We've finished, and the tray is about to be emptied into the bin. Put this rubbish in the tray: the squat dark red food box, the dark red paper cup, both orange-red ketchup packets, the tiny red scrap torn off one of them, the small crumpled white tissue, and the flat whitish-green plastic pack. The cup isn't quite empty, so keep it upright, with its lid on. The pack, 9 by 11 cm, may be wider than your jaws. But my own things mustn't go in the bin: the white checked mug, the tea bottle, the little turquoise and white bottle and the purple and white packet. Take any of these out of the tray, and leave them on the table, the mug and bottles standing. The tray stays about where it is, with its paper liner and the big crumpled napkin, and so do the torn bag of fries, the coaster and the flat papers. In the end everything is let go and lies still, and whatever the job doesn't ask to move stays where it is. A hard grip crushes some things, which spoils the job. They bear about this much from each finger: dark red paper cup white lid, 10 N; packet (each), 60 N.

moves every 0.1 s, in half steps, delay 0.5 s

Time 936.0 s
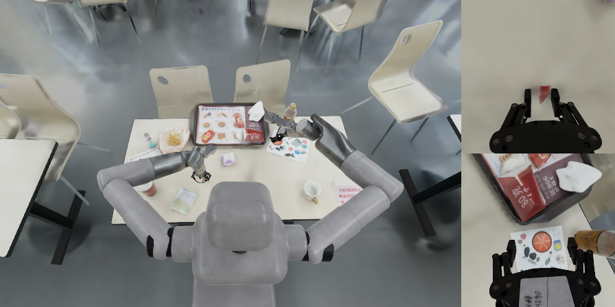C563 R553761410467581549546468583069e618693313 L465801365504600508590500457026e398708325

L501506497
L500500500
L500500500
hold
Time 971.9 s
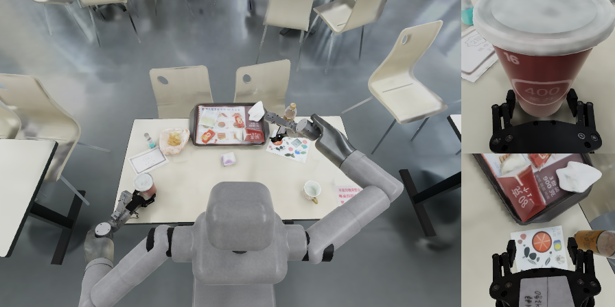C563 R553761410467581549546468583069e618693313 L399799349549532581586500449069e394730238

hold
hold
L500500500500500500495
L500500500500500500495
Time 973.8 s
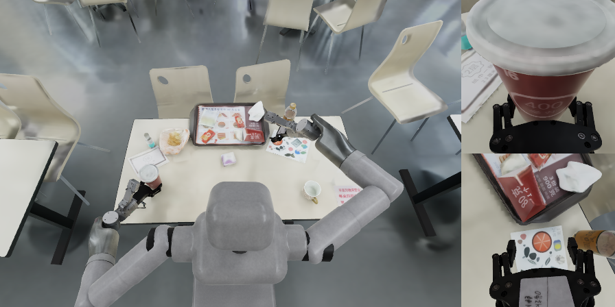C563 R553761410467581549546468583069e618693313 L410790361548533581586500449067e393729239

L556498549
L556496549
L554494550
L554492550
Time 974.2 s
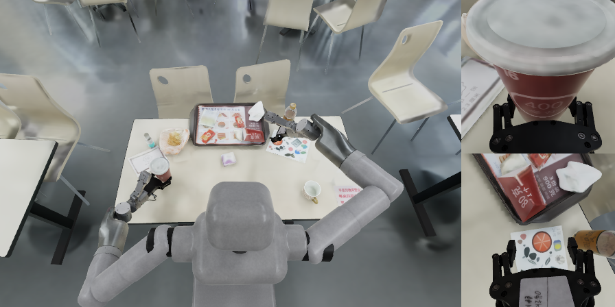C563 R553761410467581549546468583069e618693313 L421791370548533581586500449067e392734245

L553490548
L555488547
L556488549
L554486550
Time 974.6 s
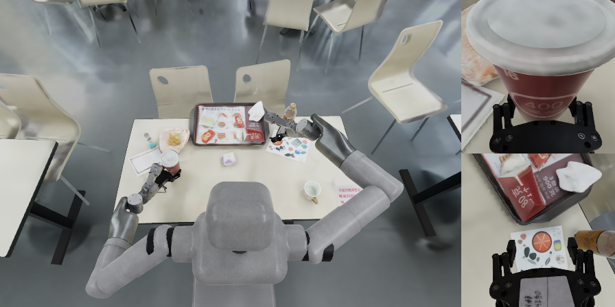C563 R553761410467581549546468583069e618693313 L433791381548533581586500449067e394741253

L552484551
L552486551
L552486551
L553488548
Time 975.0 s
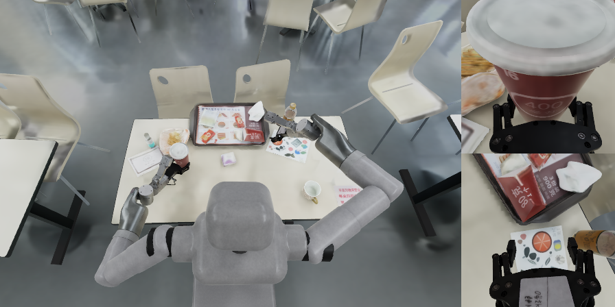C563 R553761410467581549546468583069e618693313 L444790390548533581586500449067e397748261

L553488548e540532547
L553490548e542532548
L556490549
L556494549
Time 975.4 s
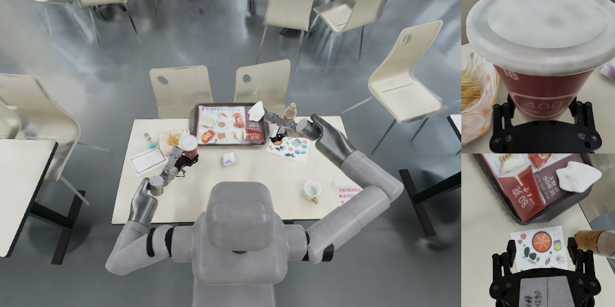C563 R553761410467581549546468583069e618693313 L453788399548533581586500449066e401753269

L555496547
L555500547
L557502547
L558504544
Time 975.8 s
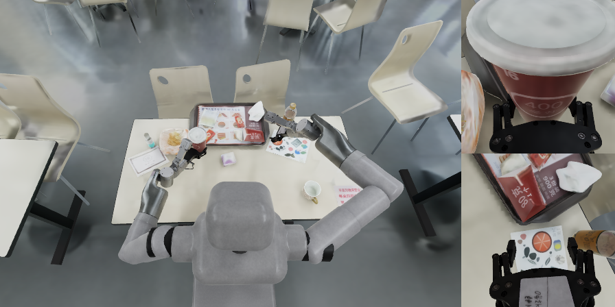C563 R553761410467581549546468583069e618693313 L464787409548533581586500449066e409759280

L558504544
L556508545
L556510545
L534506526
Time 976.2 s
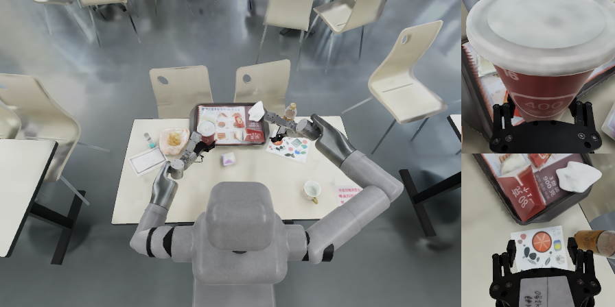C563 R553761410467581549546468583069e618693313 L474787417548532581586500449066e416762288

L530508521
L529516525
L535516523
L521508515
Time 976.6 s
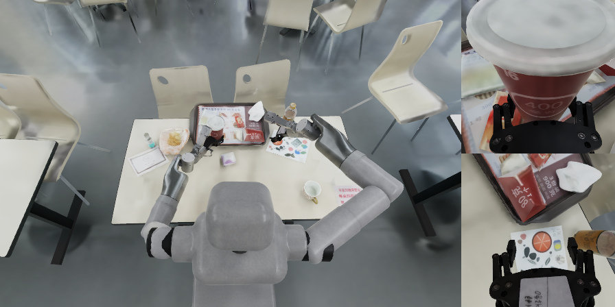C563 R553761410467581549546468583069e618693313 L484789426548533581586500449066e424763297

L513512510
L509516507
L509520505
L509516505
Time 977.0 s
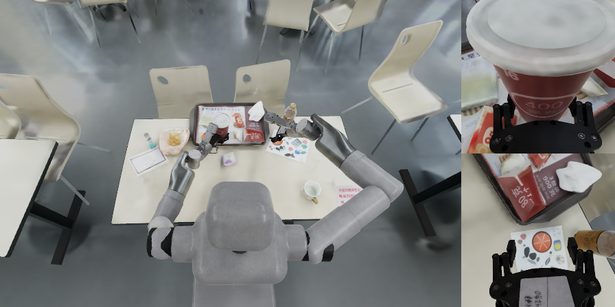C563 R553761410467581549546468583069e618693313 L491792431549532581586500449066e430763303

L509512505
L510510503
L508510503
L508512503
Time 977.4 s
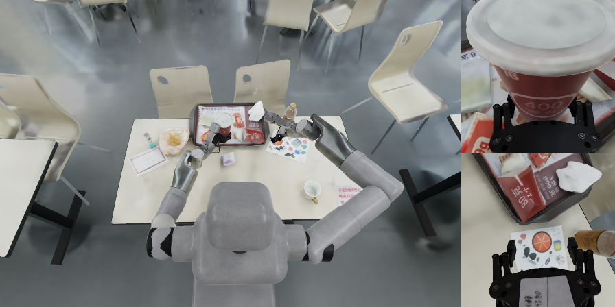C563 R553761410467581549546468583069e618693313 L492794432548532581586500449066e432762305

L507508502
L506502500
L504502499
hold
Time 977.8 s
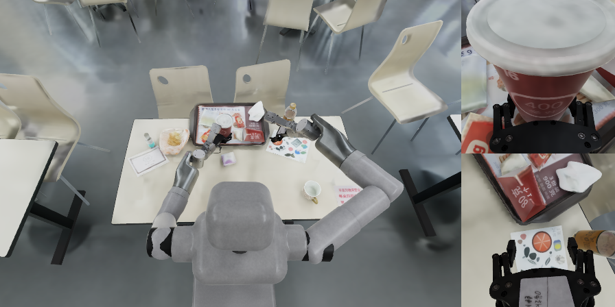C563 R553761410467581549546468583069e618693313 L493797433548532581586500449066e434762306

hold
hold
hold
hold
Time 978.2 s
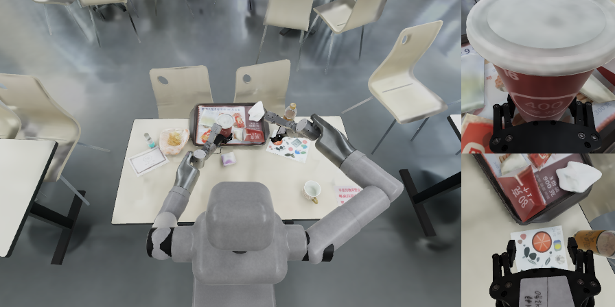C563 R553761410467581549546468583069e618693313 L494798433549532581586500449066e434762305

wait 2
L497496493500500500504
L492492486
L478486472
L468480461
L464474456
L463470454
L463456454
L465446454
L466432451
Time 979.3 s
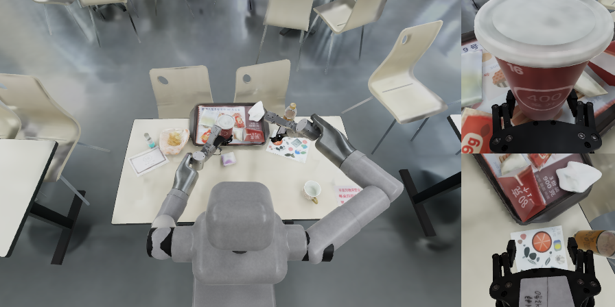C563 R553761410467581549546468583069e618693313 L492795428549532581585500448069e430763301

L464424447
L463418448
L464416447
L476450471e487498473
